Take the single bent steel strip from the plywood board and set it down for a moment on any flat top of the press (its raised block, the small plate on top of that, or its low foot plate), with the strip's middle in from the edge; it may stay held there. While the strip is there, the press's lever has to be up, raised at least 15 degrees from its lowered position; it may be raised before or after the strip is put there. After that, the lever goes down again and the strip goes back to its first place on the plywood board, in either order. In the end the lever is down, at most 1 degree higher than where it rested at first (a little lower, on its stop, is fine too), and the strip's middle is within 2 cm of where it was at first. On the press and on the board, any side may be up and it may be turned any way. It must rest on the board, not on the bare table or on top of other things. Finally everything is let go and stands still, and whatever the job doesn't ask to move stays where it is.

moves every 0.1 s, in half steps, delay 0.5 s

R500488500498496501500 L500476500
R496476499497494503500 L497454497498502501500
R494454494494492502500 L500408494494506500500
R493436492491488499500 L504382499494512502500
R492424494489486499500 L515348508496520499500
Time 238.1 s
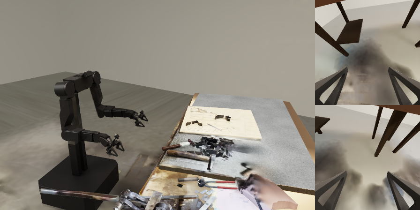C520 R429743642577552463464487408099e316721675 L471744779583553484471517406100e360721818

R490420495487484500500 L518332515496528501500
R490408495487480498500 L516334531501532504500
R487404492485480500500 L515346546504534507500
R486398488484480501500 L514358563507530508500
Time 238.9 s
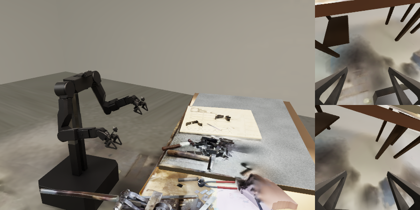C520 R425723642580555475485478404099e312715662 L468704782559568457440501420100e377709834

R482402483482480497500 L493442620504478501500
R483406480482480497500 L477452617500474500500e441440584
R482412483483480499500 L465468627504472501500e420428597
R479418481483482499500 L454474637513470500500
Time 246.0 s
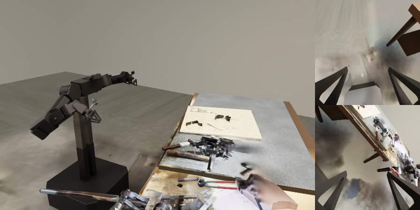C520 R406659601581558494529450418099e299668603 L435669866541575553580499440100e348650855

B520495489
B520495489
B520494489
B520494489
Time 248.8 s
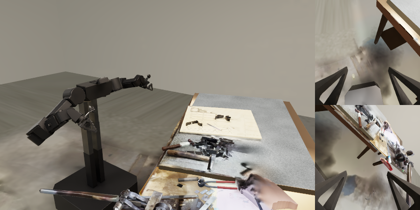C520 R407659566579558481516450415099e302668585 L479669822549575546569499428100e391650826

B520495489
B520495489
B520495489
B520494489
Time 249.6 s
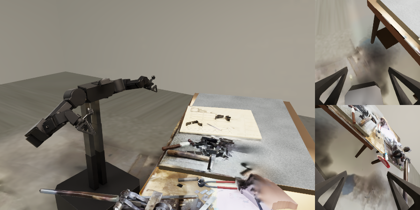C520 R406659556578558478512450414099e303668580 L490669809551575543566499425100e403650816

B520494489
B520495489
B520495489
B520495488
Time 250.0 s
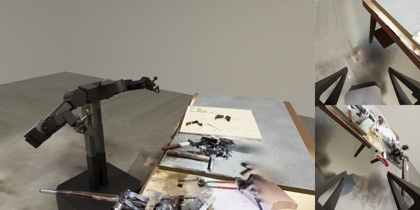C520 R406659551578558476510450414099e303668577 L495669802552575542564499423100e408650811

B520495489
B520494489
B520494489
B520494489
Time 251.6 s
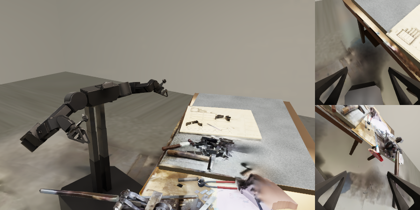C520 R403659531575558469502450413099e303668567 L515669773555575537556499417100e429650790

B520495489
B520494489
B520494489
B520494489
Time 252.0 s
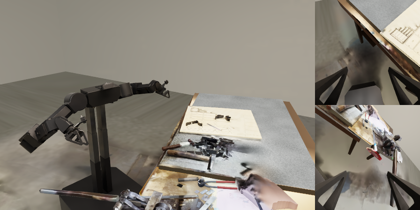C520 R402659526575558467500450413099e303668564 L520669764556575536554499416100e435650784

B520495489
B520495489
B520495489
B520495489
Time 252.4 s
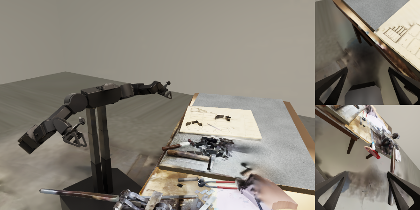C520 R401659521574558465498450413099e302668562 L524669758557575535553499415100e439650779

B520495489
B521495489
B521494489
B521494489
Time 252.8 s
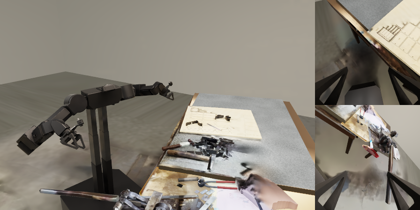C520 R399659516573558464496450413099e302668559 L528669750558575533551499414100e444650773

B520494489
B520495488
B520495489
B520495489
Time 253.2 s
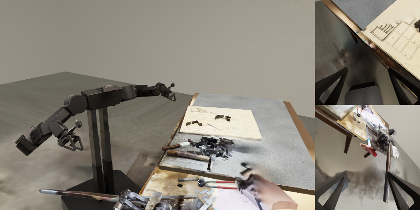C520 R398659512572558462494450413099e302668557 L532669742558575532549499413100e448650767

B520495489
B520495489
B520495489
B520494489
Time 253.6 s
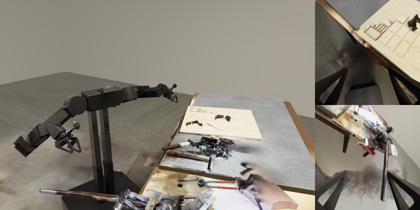C520 R397659507571558460492450414099e301668554 L536669734559575531547499412100e453650761

B520494489
B520494489
B520495489
B520495488
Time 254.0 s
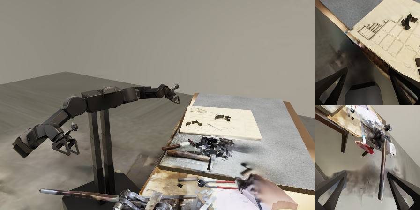C520 R395659502570558459490450414099e301668551 L539669726560575529545499410100e457650755

B521495489
B521495489
B521495489
B520495489
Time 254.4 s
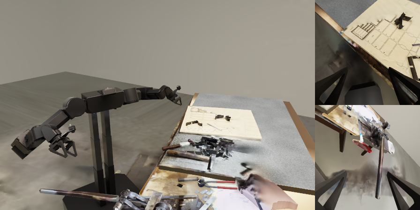C520 R393659497569558457488450414099e300668549 L543669718560575528542499409100e461650749

B520495489
B520495489
B520495489
B520495488
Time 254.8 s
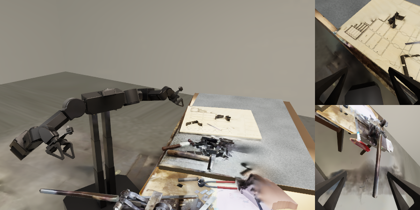C520 R392659493568558455486450414099e300668546 L546669710561575526540499409100e465650743

B520494488
B520494489
B521494489
B521495489
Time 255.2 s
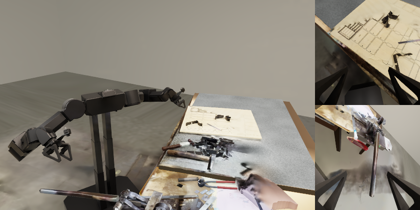C520 R390659487567558454484450415099e299668544 L550669701562575525538499408100e469650735

B521495489
B521495489
B520495489
B520495489
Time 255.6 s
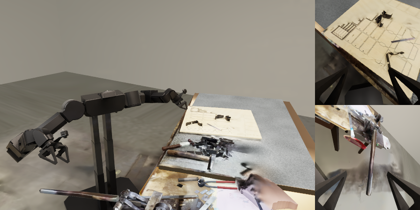C520 R388659483566558452482450415099e299668541 L552669693562575524536499407100e473650730

B520495489
B520495489
B520495489
B520495489
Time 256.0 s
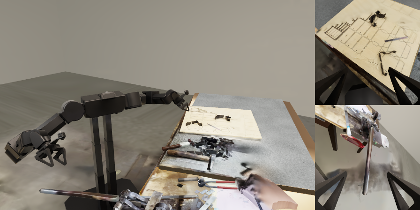C520 R386659479565558451480450416099e298668539 L555669685563575522534499406100e476650723

B520495489
B520495489
B521495489
B521495489
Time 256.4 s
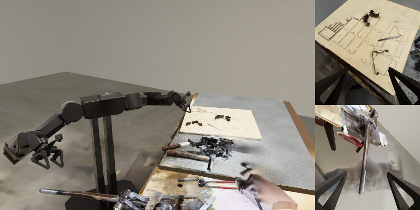C520 R384659474564558449478450416099e297668536 L557669676563575521532499405100e480650716

B521495488
B516496492
B511497495
B506498498
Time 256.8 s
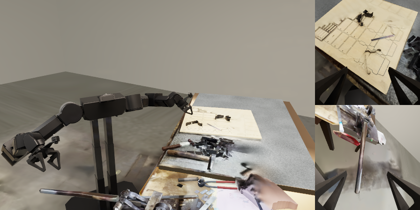C520 R381659470563558448476450417099e296668534 L560669668564575519530499404100e483650710

hold
hold
hold
hold
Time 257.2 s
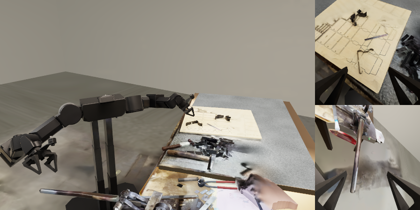C520 R379659466562558447475450417099e296668532 L562669660564575518528499404100e485650704

R496514507500500500493 L508508515500500500492
R494530513500500500493 L518516531500500500492
R495550520501500498484 L524532554496496503480
R503560526502498496488 L532540567493494501485e463518506
R504570520502498496480 L531552569494492499469e469514505
R504568511502498496487 L526556569502492501478
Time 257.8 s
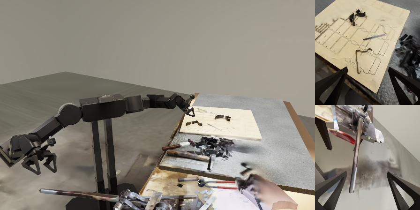C520 R379659465561558446475450417096e296670532 L562669660565574518525501403096e484651703

R506566501503498495482 L516568548500494504473
R503564490502500496490 L510572529496494505486
R500556482504504495493 L505564512496496505493
R499552479506504496500 L501558507496496503500
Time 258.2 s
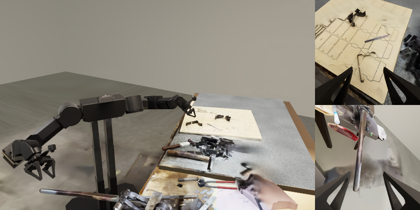C520 R377671468560559446476449417074e297677538 L568675669567573516524499403064e479655704

R503544481 L501546503
R505538485 L499538502
R508526493 L501522503
R507512495 L500514500
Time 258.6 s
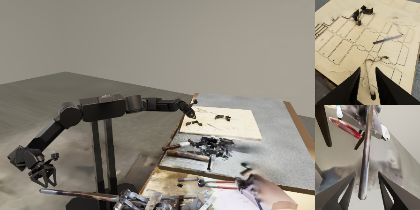C520 R378682468562557447477448418055e300685542 L571686676565574518527500404036e475659704

R506506496 L499510502
R506504496 L500510500
R506504496 L502510501
R506504496 L502508501
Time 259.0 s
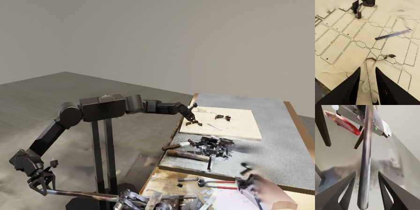C520 R378688465562558447476450417055e302688543 L571692676565574518527500404036e475662703

R505504498 L499506502
R504504500 L500504500
hold
hold
hold
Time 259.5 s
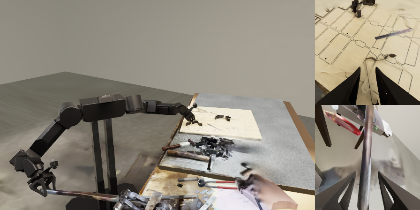C520 R378688465562558447475450417055e303689543 L571692676565574518527500404036e475663702

hold
R500500500500500500485 L500500500500500500488
R499500502500500500485 L500500500500500500488
R499500502500500500460 L500500500500500500469
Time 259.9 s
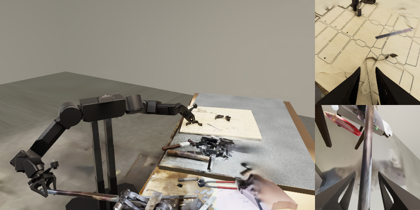C520 R379688465562558447475451417055e303689542 L571693676564574518528499404036e475663702

R499500502500500500460 L500500500500500500477
R501500503500500500474 L500500500500500500490
R502502505499498502480
R504502506500498500480
R502502505499498502480
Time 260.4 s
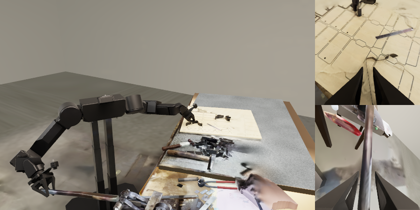C520 R379688464562558447475451417023e303689542 L571693676564574518528499404006e475663702

R502502505 L501490498
R502502505 L500480500
L500454500
L501432498
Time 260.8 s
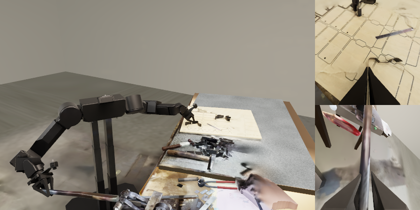C520 R378688464562557447474451417021e303689542 L570693676564574518528499404002e475663702

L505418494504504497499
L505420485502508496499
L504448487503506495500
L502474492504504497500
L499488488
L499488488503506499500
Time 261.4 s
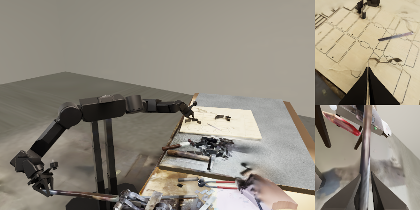C520 R378688464562557446474451417021e303689542 L570685678562576519530499405000e475660703

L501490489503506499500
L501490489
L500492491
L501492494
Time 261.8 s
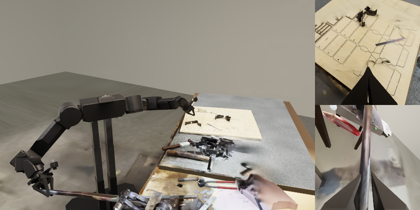C520 R378688464562557446474450417021e303689542 L570680678563575518530498405000e476657704

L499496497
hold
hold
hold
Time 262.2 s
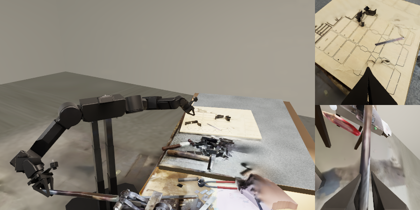C520 R378688464562557446474450417021e303689542 L570679677563575518528499404000e476656704

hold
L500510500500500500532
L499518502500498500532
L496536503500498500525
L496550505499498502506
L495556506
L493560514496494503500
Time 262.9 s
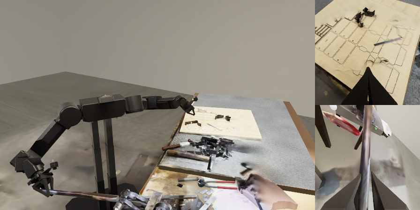C520 R378688464562557447474450417021e303689542 L571679677564574518527499404017e476656704

L492558516498494504500
L494554517498494504500
L495544515499494502500
L497538514496494503500
